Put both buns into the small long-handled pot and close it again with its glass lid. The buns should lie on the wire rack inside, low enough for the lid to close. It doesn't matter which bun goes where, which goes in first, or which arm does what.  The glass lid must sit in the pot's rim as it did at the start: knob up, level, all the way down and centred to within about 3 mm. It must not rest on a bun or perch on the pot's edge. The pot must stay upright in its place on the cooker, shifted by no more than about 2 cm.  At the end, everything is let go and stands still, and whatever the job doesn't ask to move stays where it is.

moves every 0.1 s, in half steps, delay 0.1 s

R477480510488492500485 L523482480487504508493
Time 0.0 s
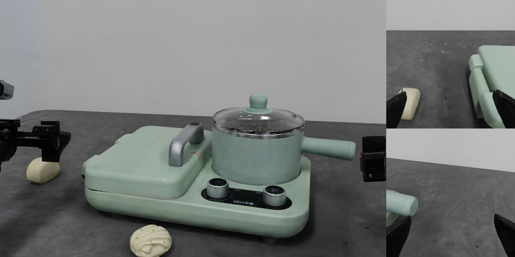C517 R580550391512518598599489490087 L440552411529522593596495471087

R455460522476484500485 L548462459474510515493
R444450528475480498492 L553466452469508518500
R448464527475484498500 L543488454469502520500
R459482519480488499500 L528500465476498516500
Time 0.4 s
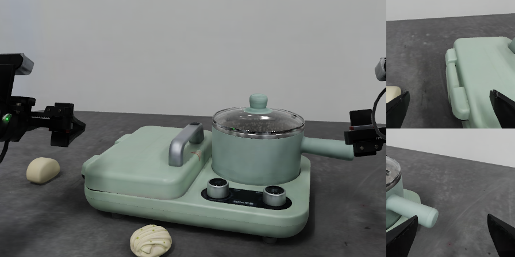C517 R571544395502531595599488502073 L451546404536538585593498462081

R459482519480488501500 L529502467478498514500
R451478523476486500500 L540508461474502515500
R455478520480488501500 L536508463478502512500
R455482520480488501500 L534514464478500512500
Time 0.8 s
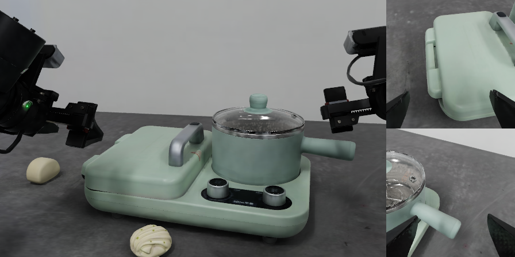C517 R562539400493544589598488513073 L459547396534555576591502458080

R449484523476486500500 L542518460476502514500
R453484520480486499500 L537518465480502512500
R450484519480486501500 L537522465478502512500
R445484522476484500500 L544528460474504513500
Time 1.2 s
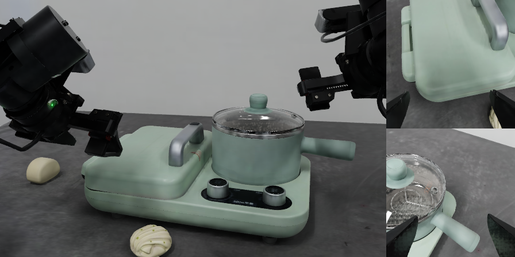C517 R554536404487556582597489523073 L467550389531568566589503455080

R450486519480486501500 L538526463478506512500
R450490517478486502500 L536528463478506512500
R448490517476486500500 L536530463478506514500
R450490517478486502500 L535532466478506512500
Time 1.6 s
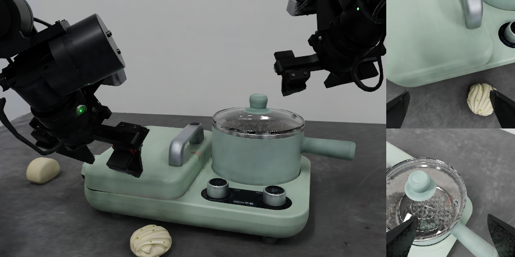C517 R545533409480566572594493532073 L475555382528580554587503450080

R470498505486492500500 L519518481485504509500
R476502504488492500500 L516514485489502506500
R473500507488492502500 L516516485491502508500
R471500509488492502500 L516518485489504508500
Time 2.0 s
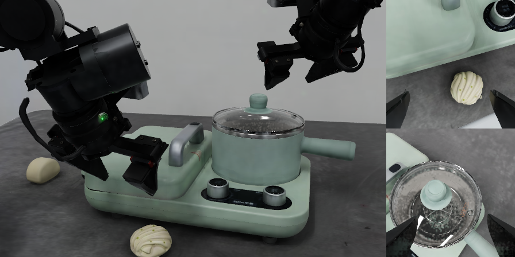C517 R539532411477572565592496538073 L480559378525586544585502447080

R477500506490492502500 L514514487491502506500
R480500503492494499500 L513512492492502503500
R482500503492494499500 L511510492494502503500
R482502503492496499500 L509508492495502505500
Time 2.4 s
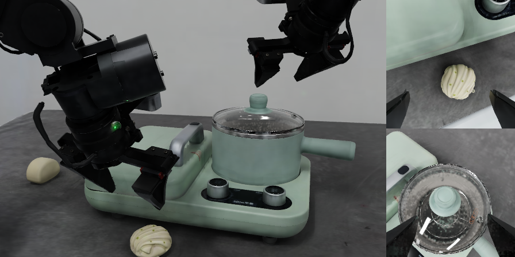C517 R536531413474576560591498542073 L483562375523590538584502446080

R482502503492496501500 L509508494495502505500
R482502503494494501500 L509510492495502505500
R488502502496496501500 L505508495
R492502499 L502502500
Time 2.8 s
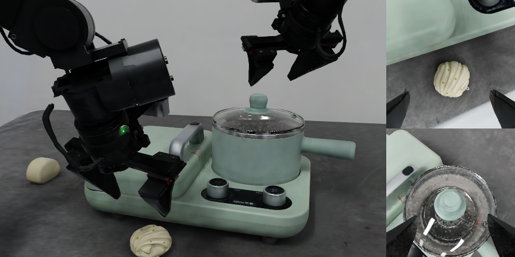C517 R533531414473578557590499543073 L484564374521591535583502445080

R494502499
R494500499
R494502499
R494502499
R496502499
R496502499
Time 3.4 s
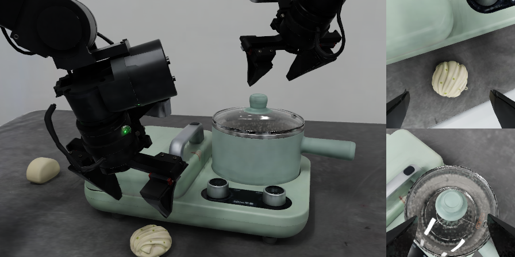C517 R533531414473578557590499544073 L485564373521591534583502445080

R496502499
R496502499
R496502499
R496502499
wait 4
R493514517500500500487 L505528505
R487526531498500500487 L509550507
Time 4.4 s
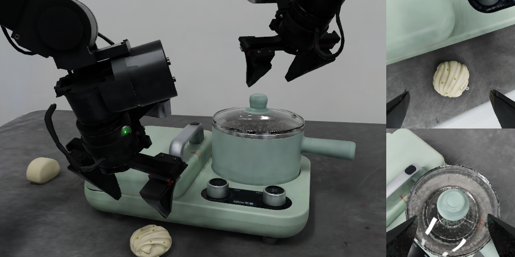C517 R532532414473578556590500544070 L485565374521591535583502445080

R486528537500500502493 L511554506
R493516528 L513536504
R496512521 L511528504
R496518515 L507528505
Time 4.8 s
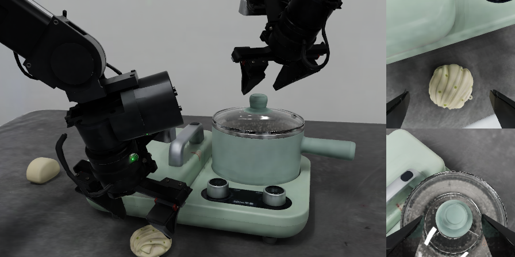C517 R530536419472578556590501544060 L486573375520592535584503445080

R498522513 L505526503
R498518511 L506522501
R500514510 L506518499
R499514508 L504518499
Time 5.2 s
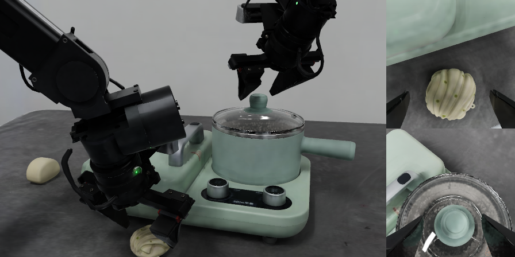C517 R529539421472578556590501544060 L487577376520591535584503445080

R499516508 L502518500
R499516508 L502518500
R501512506 L504514497
R503508504 L504510497
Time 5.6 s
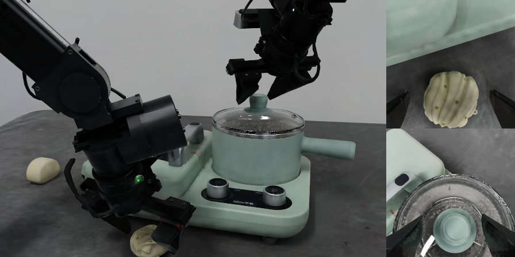C517 R528541422472578556590501544060 L487580377520591536584503445080

R502506502 L501506496
R502506502 L499504496
R504506501 L499504496
R502506502 L499504496
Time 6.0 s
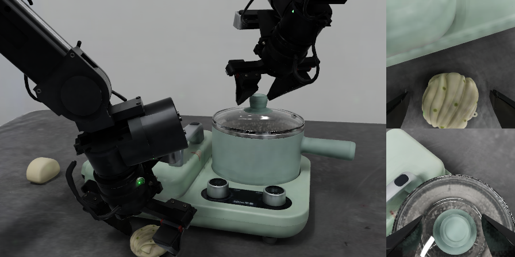C517 R528541422472578556590501544060 L487581377520591536584503445080

R502504502 L501504494
R502504502 L499504494
R504504501 L499504496
R502504502 L501502496
R502504502 L501502494
R502504500 L501502494
R502504502 L501502496
R502504502 L501502496
R502504502 L501502496
R502504500 L501502496
R502504500 L501502496
R502502500 L501502496
R502502502
hold
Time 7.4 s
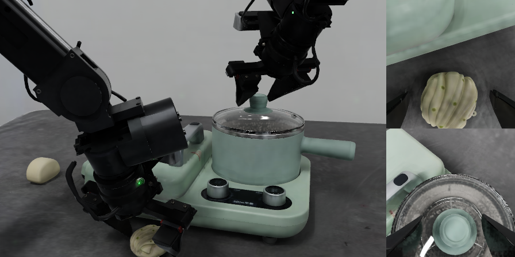C517 R528542422472578556590501544060 L487581377521591535583502445080

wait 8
R502500500500500498460 L500500500500500500460
R502500500500500500460 L500500500500500500460
R500500500500500500460 L500500500500500500465
R500500498500500500470 L500500500500500500484
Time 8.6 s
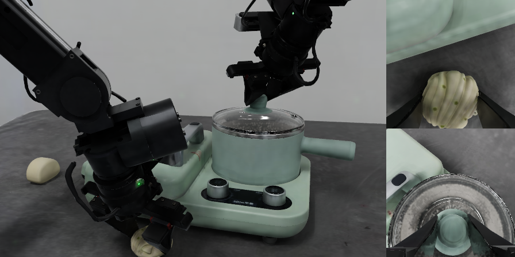C517 R529542423472578556590500544030 L487581376521591535583502445047

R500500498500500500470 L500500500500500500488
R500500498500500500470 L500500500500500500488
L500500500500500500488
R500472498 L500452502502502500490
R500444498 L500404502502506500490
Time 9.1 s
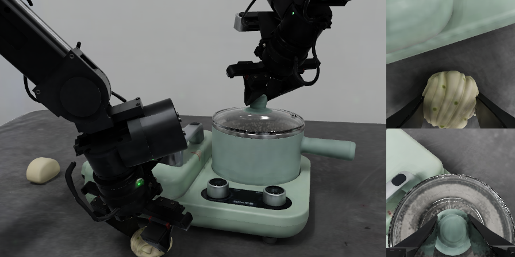C517 R529542422472578556590500544030 L487580376521592535583502444045

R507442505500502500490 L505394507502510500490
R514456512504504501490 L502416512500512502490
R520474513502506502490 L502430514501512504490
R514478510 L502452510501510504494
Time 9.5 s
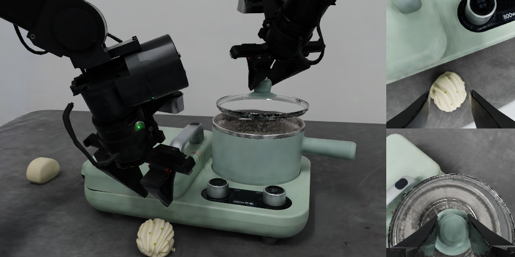C517 R531535423474579555590500543030 L489562378525591534580501440036

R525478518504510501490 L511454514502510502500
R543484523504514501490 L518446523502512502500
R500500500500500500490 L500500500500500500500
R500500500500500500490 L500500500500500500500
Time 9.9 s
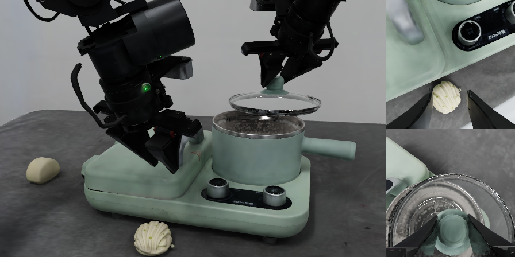C517 R536535424478580556593500537030 L492553381527590534577501436033

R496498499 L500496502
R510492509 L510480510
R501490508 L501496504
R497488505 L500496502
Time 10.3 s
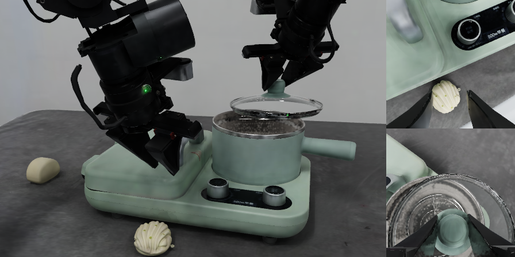C517 R536536424478581554593500538030 L492553381527590534577501436033

R497488505 L500496502
R526486512504508501490 L496516499500496500540
R558484516506516501490 L489534496500490500540
R572482518506522501490 L487542494500488502534
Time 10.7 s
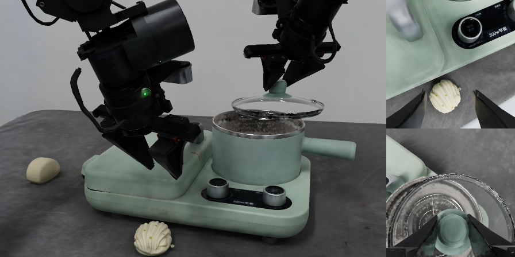C517 R539536424479581554594501535030 L491556380526591533578501437055

R574478520509522503490 L491540497502486500515
R572476518509520503490 L491542497502486500505
R572478518509520503490 L491542497502486498500
R570476518509520503490 L494542499502486498500
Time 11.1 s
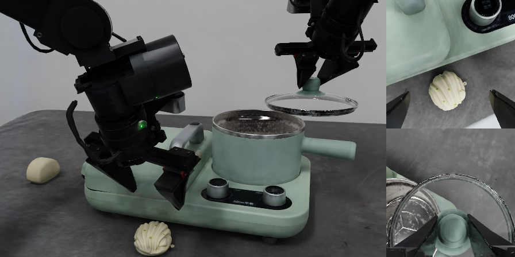C517 R555536427488581558598500521030 L489565378521591535582502443079

R568476519509520503490 L496542501502486498500
R564476519508518501490 L496538503502488500500
R540474518510512500490 L498524502502492500500
R531476517510510500490 L501518506
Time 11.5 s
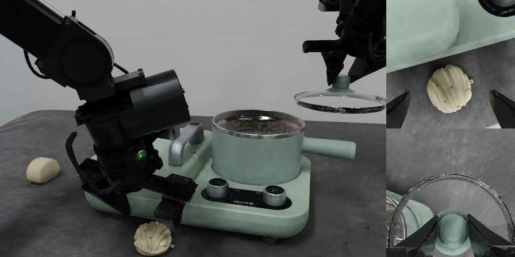C517 R567535429495580560600500508030 L487573378519592536586503448079

R531478517509510503490 L503518508
R535478516508510501490 L504520510
R529480515508508501490 L504516510
R521480515508506501490 L501512508
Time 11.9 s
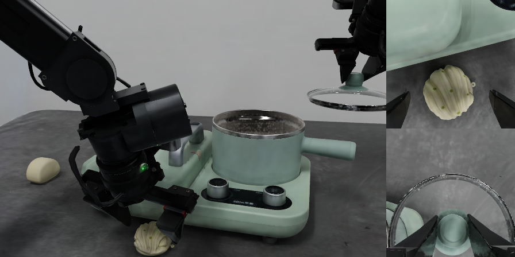C517 R574534430499580561600500502030 L488577378518592536586502450079

R519480515508506501490 L501510508
R515478514508504501490 L501508508
R517478513508504501490 L501508508
R517478513508504501490 L501508506
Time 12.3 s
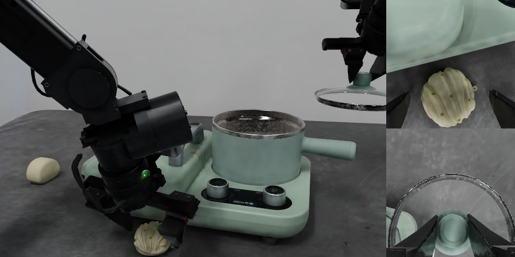C517 R577534430501579561600500499030 L488579379519591536587502450079

R515480514508504501490 L501508506
R506480513508502501490 L499504504
R502480512506500501490 L499500504
R500480512506500501490 L499498504
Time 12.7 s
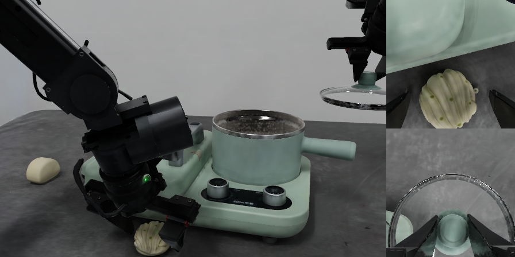C517 R579534431502579561600500497030 L488581379519591536587502450079

R500482510506500501490 L499498504
R499484508506500501490 L499498504
R499482508506500501490 L499498504
R501482508506500501490 L501498504
R501482508506500501490 L499498504
R499482508506500501490 L501498504
R499482508506500501490
R499482508506500501490
R499484508506500501490
R499482508506500501490
R499482508506500501490
R499482508506500501490
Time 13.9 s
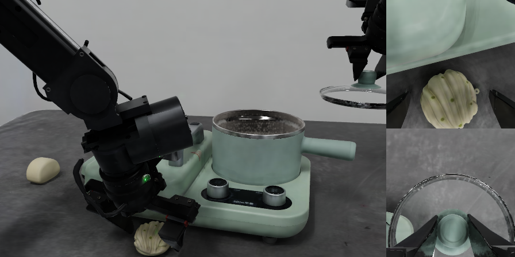C517 R579534431502579561600500497030 L488581379519591536587502450079

R499482508506500501490
R499482508506500501490
R501486506
R501492504
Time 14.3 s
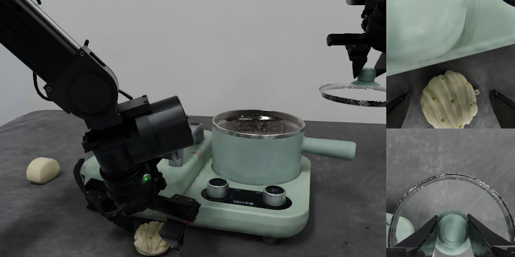C517 R579532432502578562600500497030 L488580379519591537587503450079

R500494502
R500494502
R500494502
R500494502
R500494502
R500494502
R500494502 L498502498500500500460
R500496502 L495506495500500500460
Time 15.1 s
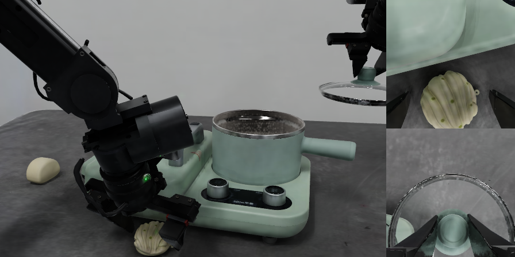C517 R579532432502578563600501497030 L488580379519591537587503450073

L495506495500500500466
L497502496500500498484
L497502496498500498488
L499502496498500498488
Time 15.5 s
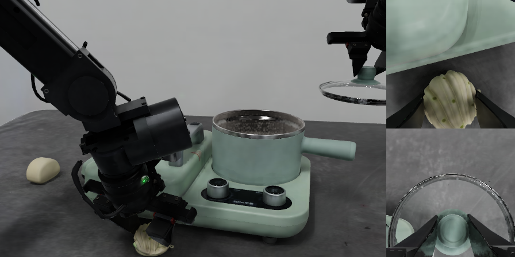C517 R579532432502577563600501497030 L487581379519591537586503450045

L499502496498500500488
L499502496
L500460498498502498490
L502416498500506498490
L506392501500512498490
